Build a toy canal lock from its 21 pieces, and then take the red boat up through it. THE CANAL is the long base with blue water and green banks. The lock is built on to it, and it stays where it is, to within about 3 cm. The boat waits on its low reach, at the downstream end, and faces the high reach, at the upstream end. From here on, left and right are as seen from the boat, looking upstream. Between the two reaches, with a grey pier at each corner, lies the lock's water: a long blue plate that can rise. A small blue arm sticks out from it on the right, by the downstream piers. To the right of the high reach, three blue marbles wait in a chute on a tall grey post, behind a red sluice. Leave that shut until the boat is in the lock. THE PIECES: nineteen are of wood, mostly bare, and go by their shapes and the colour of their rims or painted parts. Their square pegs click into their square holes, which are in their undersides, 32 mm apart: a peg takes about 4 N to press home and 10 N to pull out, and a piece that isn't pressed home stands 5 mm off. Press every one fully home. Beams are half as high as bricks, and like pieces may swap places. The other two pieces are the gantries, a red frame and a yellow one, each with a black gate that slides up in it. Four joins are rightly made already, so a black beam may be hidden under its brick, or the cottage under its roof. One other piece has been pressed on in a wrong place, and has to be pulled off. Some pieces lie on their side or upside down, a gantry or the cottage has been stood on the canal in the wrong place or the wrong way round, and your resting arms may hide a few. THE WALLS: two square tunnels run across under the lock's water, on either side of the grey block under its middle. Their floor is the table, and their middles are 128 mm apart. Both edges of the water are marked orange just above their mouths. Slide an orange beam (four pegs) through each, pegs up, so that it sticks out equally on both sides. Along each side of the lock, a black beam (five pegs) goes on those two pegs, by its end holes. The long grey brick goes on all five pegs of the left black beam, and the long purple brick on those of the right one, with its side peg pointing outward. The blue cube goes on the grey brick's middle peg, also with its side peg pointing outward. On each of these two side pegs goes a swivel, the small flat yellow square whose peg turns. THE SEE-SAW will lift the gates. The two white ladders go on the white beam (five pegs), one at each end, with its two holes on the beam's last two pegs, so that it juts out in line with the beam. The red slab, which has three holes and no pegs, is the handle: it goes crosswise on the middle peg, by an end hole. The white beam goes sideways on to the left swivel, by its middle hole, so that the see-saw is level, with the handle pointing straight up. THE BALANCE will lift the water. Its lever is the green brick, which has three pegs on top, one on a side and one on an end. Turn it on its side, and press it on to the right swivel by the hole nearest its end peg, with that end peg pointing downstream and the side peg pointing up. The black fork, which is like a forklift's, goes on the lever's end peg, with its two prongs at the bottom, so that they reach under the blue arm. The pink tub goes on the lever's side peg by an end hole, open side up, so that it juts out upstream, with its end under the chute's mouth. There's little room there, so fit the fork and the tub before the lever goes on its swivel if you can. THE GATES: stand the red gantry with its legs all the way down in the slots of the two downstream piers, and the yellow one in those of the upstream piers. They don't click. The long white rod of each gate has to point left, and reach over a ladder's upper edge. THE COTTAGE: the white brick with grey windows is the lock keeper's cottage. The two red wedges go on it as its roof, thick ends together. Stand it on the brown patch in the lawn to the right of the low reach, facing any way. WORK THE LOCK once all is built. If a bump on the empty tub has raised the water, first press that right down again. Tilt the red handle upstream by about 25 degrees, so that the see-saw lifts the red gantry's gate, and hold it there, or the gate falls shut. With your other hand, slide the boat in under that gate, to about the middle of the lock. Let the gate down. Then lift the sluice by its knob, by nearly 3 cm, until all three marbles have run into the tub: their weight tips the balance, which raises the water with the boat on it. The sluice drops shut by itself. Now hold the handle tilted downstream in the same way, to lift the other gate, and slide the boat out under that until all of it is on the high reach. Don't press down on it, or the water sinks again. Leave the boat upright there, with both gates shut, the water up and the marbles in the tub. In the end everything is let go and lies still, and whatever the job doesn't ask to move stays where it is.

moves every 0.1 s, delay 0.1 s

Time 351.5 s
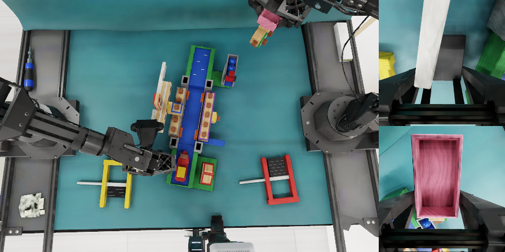C577 R554639350506598517580505440052 L476696263499600498600501503051

R448485441491503524490
R449489437489503524490
R454490434486504522490
R458490432485505521490
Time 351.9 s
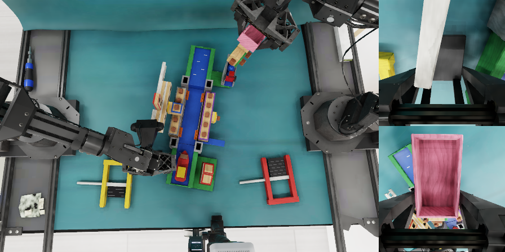C577 R537637330481598504573517433052 L476696263499600498600501503051

R461490430483505521490
R464491428482504520490
R467492426480505520490
R470492424479506519490
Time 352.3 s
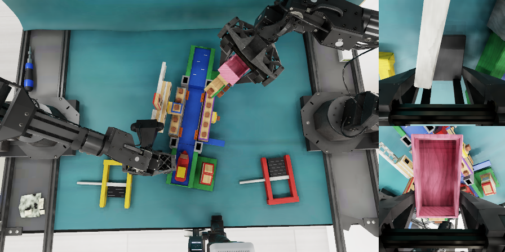C577 R526636309462592488564516425052 L476696263499600498600501503051

R475492423477508518490
R479492422475509517490
R485507435477507513490
R489520449480506510490
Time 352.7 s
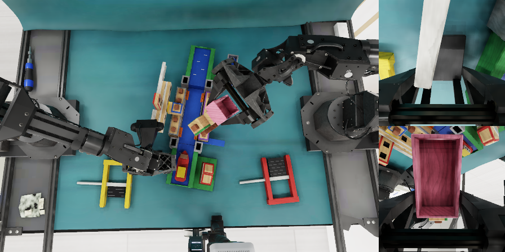C577 R518637284445577469554505416052 L476696263499600498600501503051

R494530472488504506490
R497534487494503503490
R499530496
R500524498
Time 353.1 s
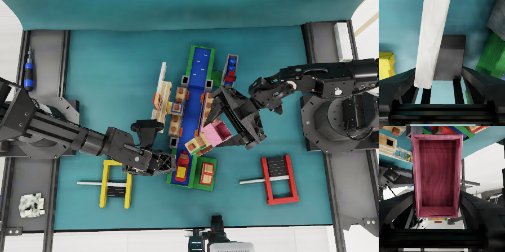C577 R518649278440572464550499414052 L476696263499600498600501503051

R499512498
R498505498
R498500498
R498499497
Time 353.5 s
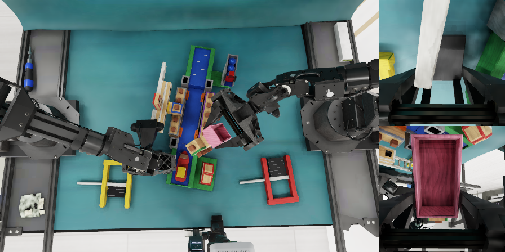C577 R518653278440571464550499413052 L476696263499600498600501503051

R498498498
R498499498
R498498498
R499498498
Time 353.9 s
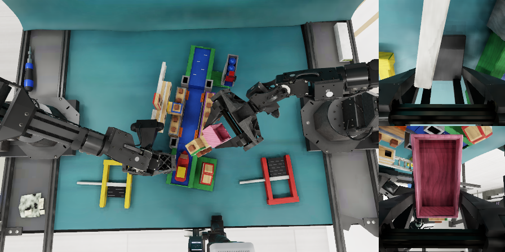C577 R518653278440571464550498413052 L476696263499600498600501503051

R499498499
R499498499
R499498499
hold
R499498500
hold
L500486500
L501473501
L493474489501509504490
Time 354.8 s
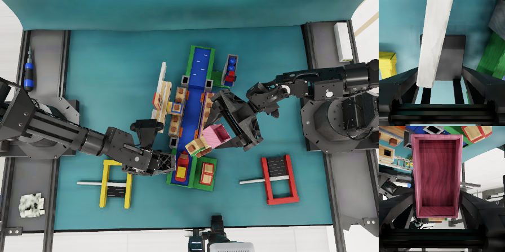C577 R517652278439571464550498413052 L475693263497600499600503503051

L485483478502519509490
L486471469505530509490
L492454467507535506490
L508440480508534498490
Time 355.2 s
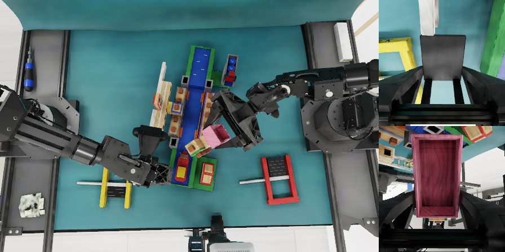C577 R517652278439571464550498414052 L471683254488599506596513473051

L522432492507532491490
L537429506507528485490
L544432516507526482490
L545432521508525480490
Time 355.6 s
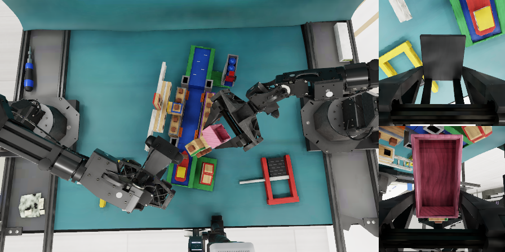C577 R517652278440571464550498414052 L483660254508598517577505436051

L544431525509523479490
L539434528510520480490
L534438529511518482490
L529453525510513485490
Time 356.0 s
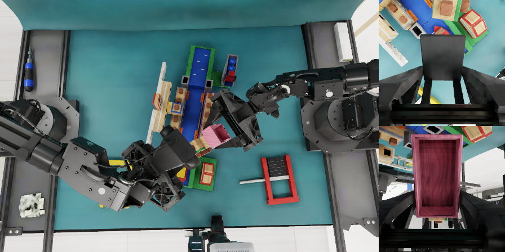C577 R517652278440571464550498414052 L496641261532592523558500418051

L524467522508509488490
L519485516504505492490
L515497512501502494490
L510499509500500496490
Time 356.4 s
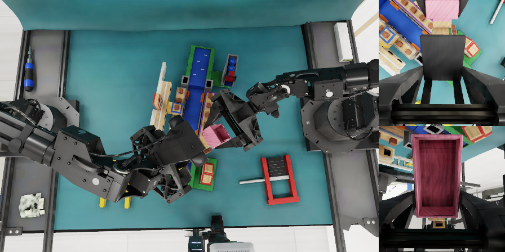C577 R517652278440571464550498414052 L501637265540588525553500415051

L505499506
L502499505
L501499505
L501499504
L501500504
